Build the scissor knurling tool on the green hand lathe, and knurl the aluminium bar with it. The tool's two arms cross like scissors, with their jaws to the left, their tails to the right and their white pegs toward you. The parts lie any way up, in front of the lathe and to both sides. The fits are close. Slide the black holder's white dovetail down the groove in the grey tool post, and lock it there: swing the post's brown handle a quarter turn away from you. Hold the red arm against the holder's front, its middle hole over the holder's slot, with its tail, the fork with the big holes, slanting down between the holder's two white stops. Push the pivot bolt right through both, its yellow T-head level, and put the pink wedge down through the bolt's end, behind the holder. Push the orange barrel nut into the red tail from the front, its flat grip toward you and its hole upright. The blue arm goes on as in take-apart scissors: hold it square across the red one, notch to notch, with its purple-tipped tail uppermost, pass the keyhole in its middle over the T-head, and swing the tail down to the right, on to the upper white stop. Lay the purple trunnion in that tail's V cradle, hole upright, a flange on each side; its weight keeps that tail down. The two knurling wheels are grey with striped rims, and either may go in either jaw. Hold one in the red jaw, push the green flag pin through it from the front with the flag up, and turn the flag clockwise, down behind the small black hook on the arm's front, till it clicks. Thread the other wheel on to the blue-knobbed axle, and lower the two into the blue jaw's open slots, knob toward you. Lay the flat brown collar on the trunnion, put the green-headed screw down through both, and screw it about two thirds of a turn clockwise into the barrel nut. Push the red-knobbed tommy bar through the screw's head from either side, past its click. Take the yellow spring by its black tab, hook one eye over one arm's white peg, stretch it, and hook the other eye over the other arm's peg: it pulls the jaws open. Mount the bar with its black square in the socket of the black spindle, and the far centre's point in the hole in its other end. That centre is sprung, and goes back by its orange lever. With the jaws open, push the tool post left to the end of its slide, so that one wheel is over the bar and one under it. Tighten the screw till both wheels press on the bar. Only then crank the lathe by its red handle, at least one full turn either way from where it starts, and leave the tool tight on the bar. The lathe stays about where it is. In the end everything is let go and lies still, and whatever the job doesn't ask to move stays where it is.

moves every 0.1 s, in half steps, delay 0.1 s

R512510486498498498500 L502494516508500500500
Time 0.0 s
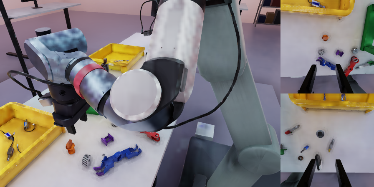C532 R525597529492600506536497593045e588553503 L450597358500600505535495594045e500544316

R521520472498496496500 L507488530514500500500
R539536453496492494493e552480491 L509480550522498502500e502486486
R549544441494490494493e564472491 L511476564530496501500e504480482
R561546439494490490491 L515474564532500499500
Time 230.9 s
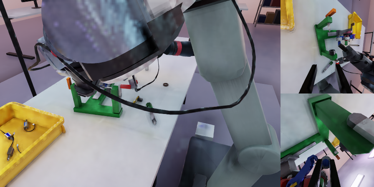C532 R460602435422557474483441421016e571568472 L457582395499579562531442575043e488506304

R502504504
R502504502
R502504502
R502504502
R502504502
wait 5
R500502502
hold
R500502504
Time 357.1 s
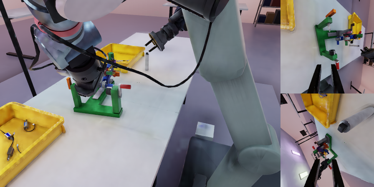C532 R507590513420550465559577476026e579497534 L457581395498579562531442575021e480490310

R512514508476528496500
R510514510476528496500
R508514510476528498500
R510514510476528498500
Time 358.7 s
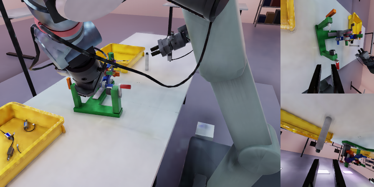C532 R513600523411544510503527404030e587510531 L457581395498579562531442575021e480490310

R506510508476530500500
R508510508474528498505
R508510510476528498505
R506510508478528498500
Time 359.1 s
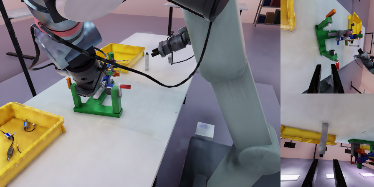C532 R515602525415548521481509402034e588512530 L457581395498579562531442575021e480490310

R506510508478526500500
R504508506482520500500
R504506504488514500500
R502502500494508500500
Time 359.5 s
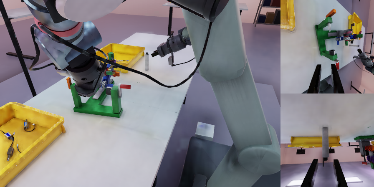C532 R516604527419552528465495407035e588513530 L457581395498579562531442575021e480490310

hold
hold
hold
hold
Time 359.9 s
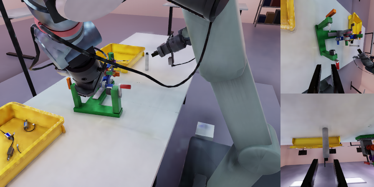C532 R517604527420552529463494407035e588513530 L457581395498579562531442575021e480490310

R490506504502494500500
R482514508504490500500
R470516513506486502500
R464520513508482502500
R466518515508486500500
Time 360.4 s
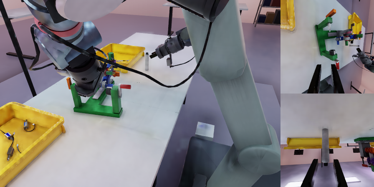C532 R513607529418551524471497404035e587515530 L457581395498579562531442575021e480490310

R470516511504492500500
R474512506
R476510504
R484504504
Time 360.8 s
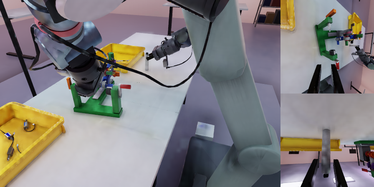C532 R508611531417551521476500403035e585519529 L457581395498579562531442575021e480490310

R492500502
R498498500500498500464
R498498500500498500464
R498498502500500500476
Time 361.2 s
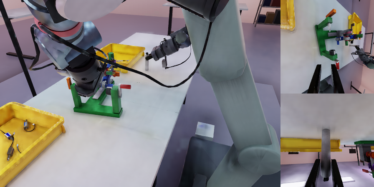C532 R507611531416551520476499403024e585520529 L457581395498579562531442575021e480490310

R498498502500500500476
R498498500500500500476
hold
hold
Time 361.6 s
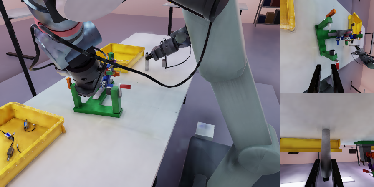C532 R507611531416551520476499403024e585519529 L457581395498579562531442575021e480490310

R498484500
R500468500
R500460502
R502464502
R502480502
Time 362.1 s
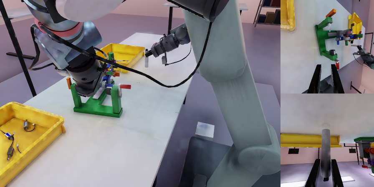C532 R506605531416551520476499403024e585514531 L457581395498579562531442575021e480490310

R504496502
hold
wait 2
R484490492504494502490
R466478483508486502490
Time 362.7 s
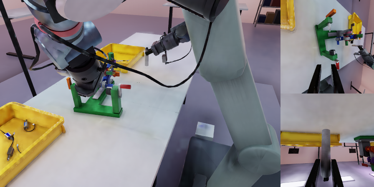C532 R506603531416551520477500403024e584512531 L457581395498579562531442575021e480490310

R437460471510478504490
R423450465512474504490
R413442462514470504490
R411442460514470504490
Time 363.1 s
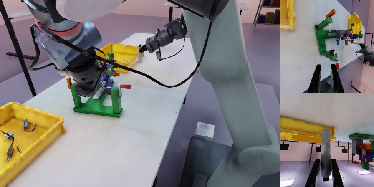C532 R494595524413549509494508400024e581509533 L457581395498579562531442575021e480490310

R411442458516470506490
R415444456516468506490
R421446455516468506490
R423446455518468506490
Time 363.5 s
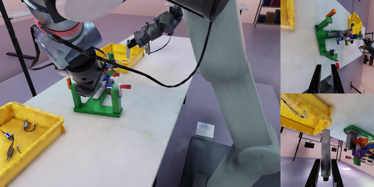C532 R477585515412547494517520404024e574507534 L457581395498579562531442575021e480490310

R429450453518470504490
R433454453518470504490
R439458451518470504490e458496501
R443460451518470506490
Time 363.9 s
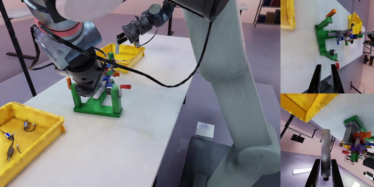C532 R463576506414547481538534414024e566505535 L457581395498579562531442575021e480490310

R451464451518470504490
R457466453518472502490
R461468457518474502490
R467474459516474502490
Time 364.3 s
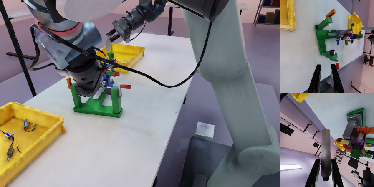C532 R454570496419550470554545429024e556501535 L457581395498579562531442575021e480490310

R471478461516474502490
R475480460516476502490
R479482458518474502490
R479486456518472500490
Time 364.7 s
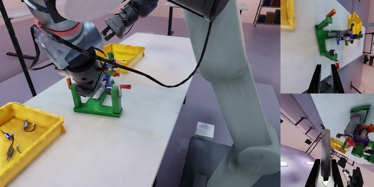C532 R449566488425554462566553446024e547495533 L457581395498579562531442575021e480490310

R483490454520470500490
R485492452522470500490
R491496452520470498490
R493498452520468498490
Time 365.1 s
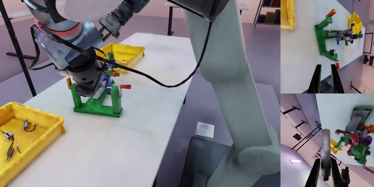C532 R447565479435561455576558470024e537488528 L457581395498579562531442575021e480490310

R497504454522468498490
R499506452522470496490
R501510452520470496490
R503514454520468496490e464500475
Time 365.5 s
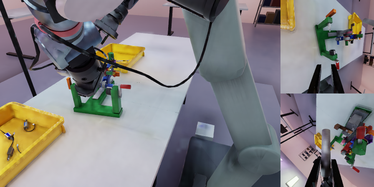C532 R447567469448570452581558497024e527483522 L457581395498579562531442575021e480490310

R505518454520470496490e466506475
R507518452518470496490
R509520450520468494490
R505518450520468496490
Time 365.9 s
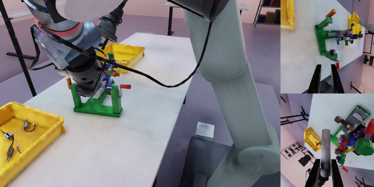C532 R449571460462579452581553524024e520484516 L457581395498579562531442575021e480490310

R509518448520470496490
R511520450520470496490e465520467
R509520450520468496490e467530471
R511524450518470494490
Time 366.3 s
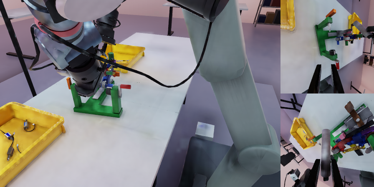C532 R451576450475587458575545550024e511484507 L457581395498579562531442575021e480490310

R513522448520470494490
R511518450520470496490
R509518452522470498490e471528455
R511518454522472498490e473536456
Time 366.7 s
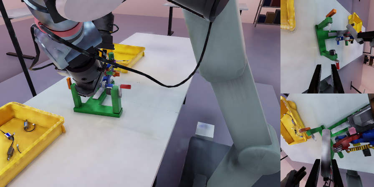C532 R453580440487594468563532571024e504488497 L457581395498579562531442575021e480490310

R515522452520472496490
R515522456522472498490
R511520460524472500490
R511522464524472500490e483536442
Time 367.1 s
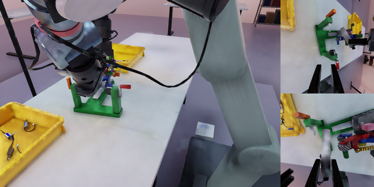C532 R456585431495598482547518586024e499493485 L457581395498579562531442575021e480490310

R511522466524474500490e487544446
R515526464522478498490
R511522470522478500490
R510518476522478502490
